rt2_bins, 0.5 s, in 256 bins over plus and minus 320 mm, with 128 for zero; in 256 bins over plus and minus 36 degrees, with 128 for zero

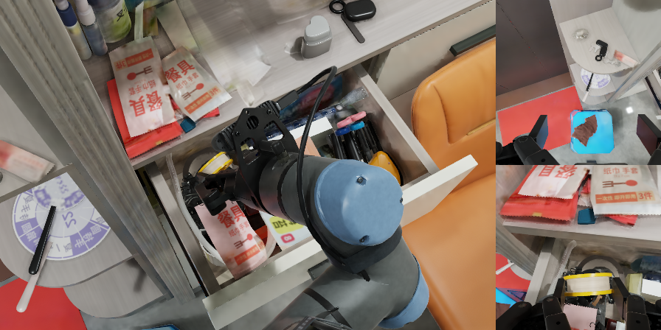R 605 -40 193, 51 42 -75, 53 -84 -11, 50. L 373 370 644, 50 3 -86, 3 -100 -2, 88. Camera 304 -33 891, 40 -6 -92, -15 -99 0

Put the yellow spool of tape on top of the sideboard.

0 130 125 133 125 131 127 224 128 128 128 128 128 128 0
